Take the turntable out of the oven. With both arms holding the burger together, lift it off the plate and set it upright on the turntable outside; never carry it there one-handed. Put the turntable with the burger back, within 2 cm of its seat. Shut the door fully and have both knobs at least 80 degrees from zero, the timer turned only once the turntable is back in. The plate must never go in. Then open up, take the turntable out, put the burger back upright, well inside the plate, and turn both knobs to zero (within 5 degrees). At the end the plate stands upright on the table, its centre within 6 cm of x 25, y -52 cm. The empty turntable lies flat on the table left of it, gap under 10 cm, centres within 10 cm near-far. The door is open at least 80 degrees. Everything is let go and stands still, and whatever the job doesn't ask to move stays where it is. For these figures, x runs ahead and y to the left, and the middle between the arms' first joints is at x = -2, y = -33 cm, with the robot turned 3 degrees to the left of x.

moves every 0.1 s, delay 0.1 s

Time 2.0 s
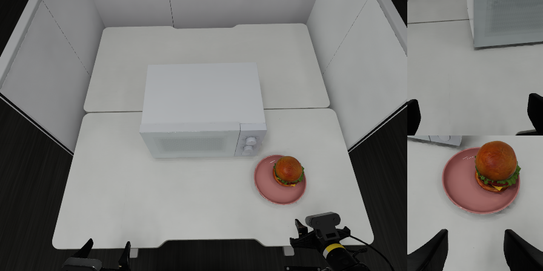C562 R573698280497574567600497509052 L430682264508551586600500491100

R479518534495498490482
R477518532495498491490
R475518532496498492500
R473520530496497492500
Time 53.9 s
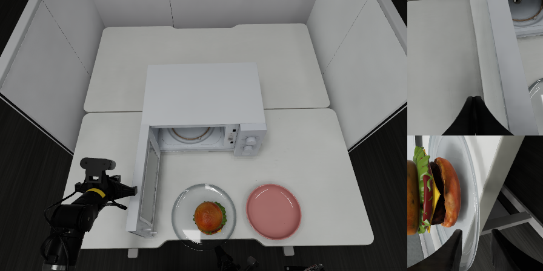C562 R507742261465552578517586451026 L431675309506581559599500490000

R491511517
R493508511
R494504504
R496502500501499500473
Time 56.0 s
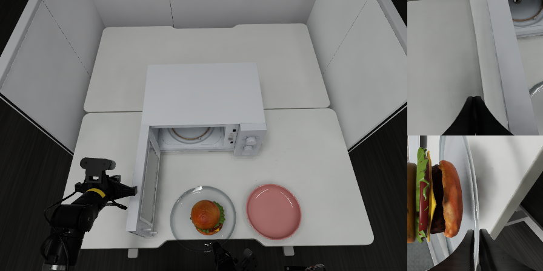C562 R504734265466557575521582447004 L431675309506581559599500490000

R499481507507502505496
R499483506506501504496
R499486506505501503496
R499491504504501502496
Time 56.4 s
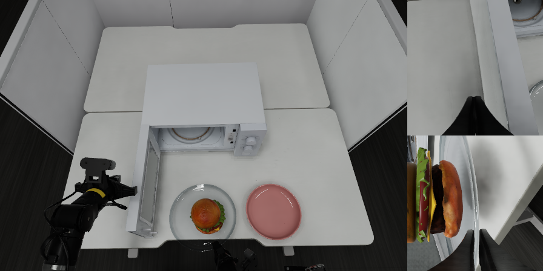C562 R504731265465553577518585450004 L431675309506581559599500490000

R500496502
hold
hold
hold
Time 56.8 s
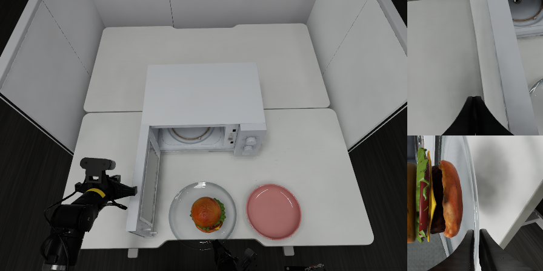C562 R504730266465551578517586452004 L431675309506581559599500490000

hold
R495495513502500501496
R491490525504501502496
R487485536505502502496
R483481540506502503496
R483480536506501504496
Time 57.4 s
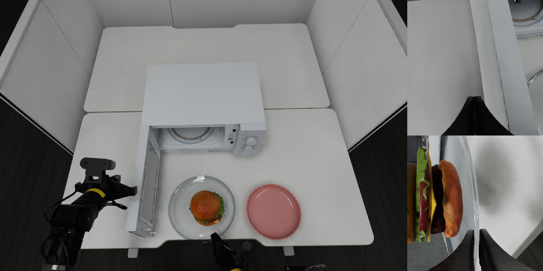C562 R503728273466549580516587453004 L431675309506581559599500490000

R481479536506500505496
R481479538506501505496
R481479536506501504496
R481482539505501504496
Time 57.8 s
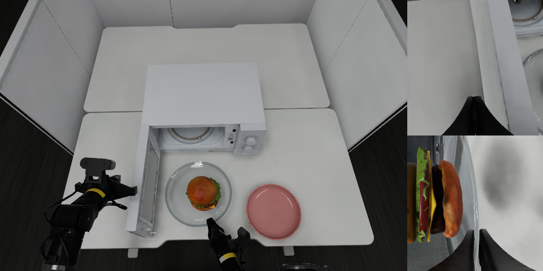C562 R499725285467544583513590458004 L431675309506581559599500490000

R482487541504502503496
R482490541503502503496
R481493542502502502496
R480495542500502502496
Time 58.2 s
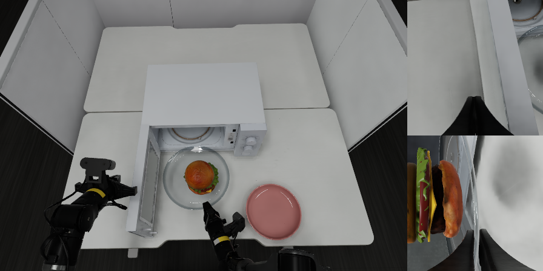C562 R496722298471539587510592462004 L431675309506581559599500490000

R479496541500502502496
R479496541499502502496
R479495542500502502496
R479493542500501502496
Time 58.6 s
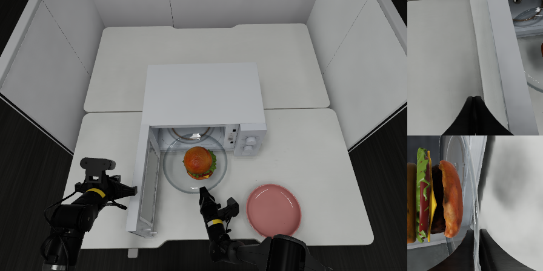C562 R493723312477539589508592462004 L431675309506581559599500490000

R480492543500501502496
R481490544500500503496
R481489541501500503496
R482489542501499503496
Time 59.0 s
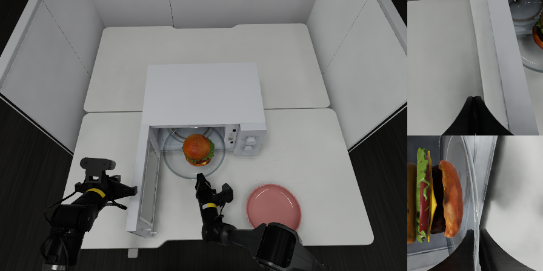C562 R490724326481539590506592462004 L431675309506581559599500490000

R485487546501500503496
R486486544501500503496
R485484544501499503496
R485483544501499503496
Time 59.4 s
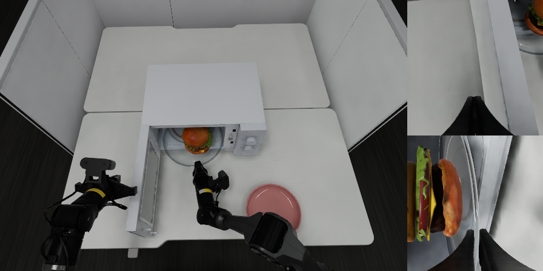C562 R488725339484538591506592462004 L431675309506581559599500490000

R486482539501498504496
R486482535501498504496
R485481531501497504496
R483480527501497504496
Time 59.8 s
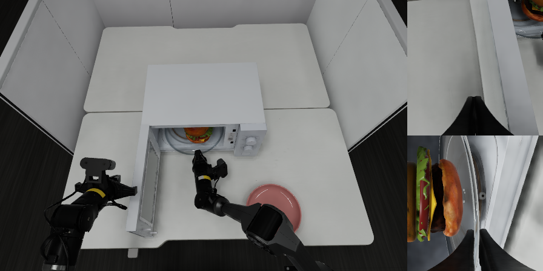C562 R488726351488538592505592462004 L431675309506581559599500490000

R483480522501496504496
R483479519501496504496
R484478516501495504496
R485477515501495505496
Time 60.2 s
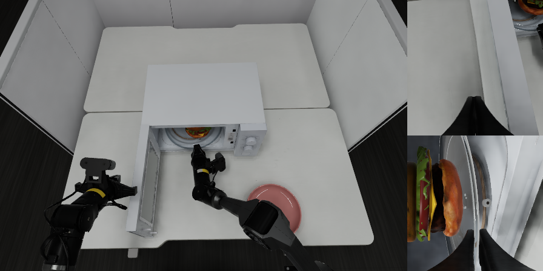C562 R487727357489538592505592462004 L431675309506581559599500490000

R485476514501495505496
R485475514501495505496
R485475514501495505496
R485475513501495505496
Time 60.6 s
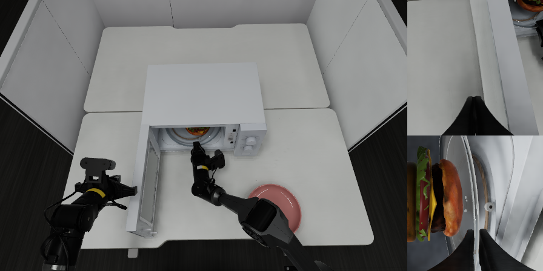C562 R487728360490539592505592461004 L431675309506581559599500490000

R485475510501495505496
R485475507502495505496
R485475505502494505496
R485475504502494505496
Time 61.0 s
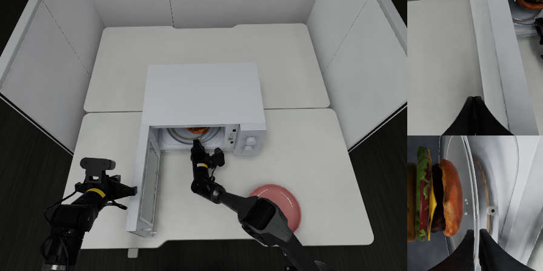C562 R487728362490539591505592461004 L431675309506581559599500490000

R485474504502494505496
R485474504502494505496
R486476504502495505496
R489478503502496504496
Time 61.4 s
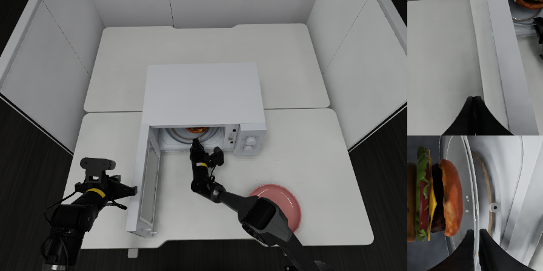C562 R486727362488539591504592461004 L431675309506581559599500490000

R494484502502498503496
R498492501
hold
R501504500
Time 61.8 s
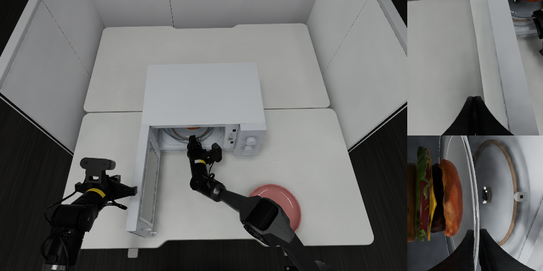C562 R483721363484536592502593463004 L431675309506581559599500490000

R502505499
R502517500
R502529501
R502536500498501498496
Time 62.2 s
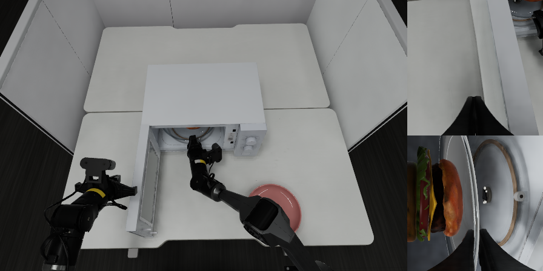C562 R483722363483536592501593463004 L431675309506581559599500490000

R503538500497501497496
R504542496494500496496
R505542494492500497496
R504535493493500498496
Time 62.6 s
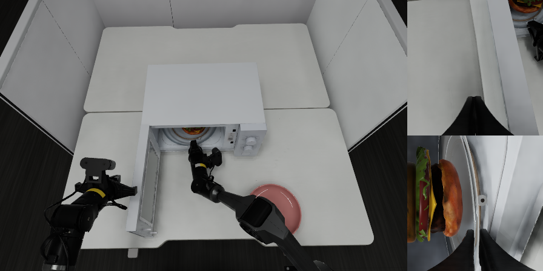C562 R484732363484540590503592460004 L431675309506581559599500490000

R504546490490499497496
R504558486487499496496
R504556487487499496496
R504554487487498496496
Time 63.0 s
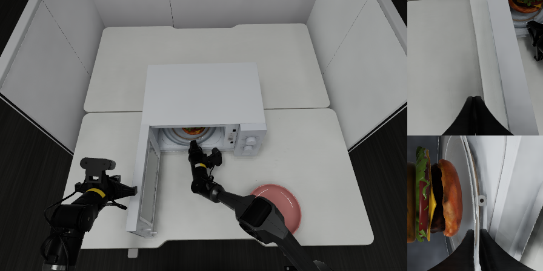C562 R483733363484539591503592461004 L431675309506581559599500490000

R505553487487498496514
R505553486487498496512
R504553485487498496509
R504557484487498495500
